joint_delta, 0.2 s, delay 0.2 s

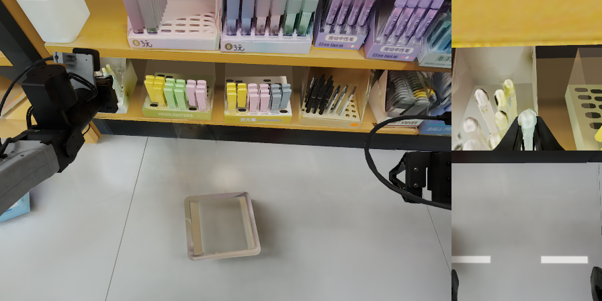R joints -13 76 97 -83 -7 -12, 275 -317 309, 49 2 -87, 2 -100 -1, 98. L joints 3 97 65 14 4 1, 523 293 236, 96 -1 -29, -1 -100 0, 10. Camera 74 -18 678, 53 4 -85, 7 -100 0

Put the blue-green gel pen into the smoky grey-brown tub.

L501468500494501499490
